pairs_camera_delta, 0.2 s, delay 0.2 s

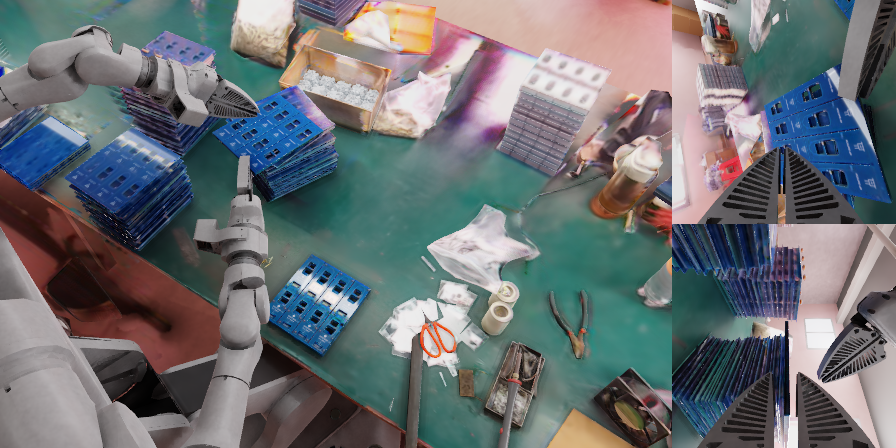R -193 -122 1188, -8 -80 59, -1 -60 -80, 27. L -178 -243 1183, 69 12 71, -61 62 49, 4. Camera 1089, 0 -58 -81

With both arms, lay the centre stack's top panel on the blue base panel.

R: position x=-1 y=-16 z=+8 rotation rx=+0.6 ry=-0.3 rz=-0.1 grip=-18 | L: position x=-32 y=+43 z=-23 rotation rx=+0.6 ry=+9.9 rz=-1.0 grip=+6
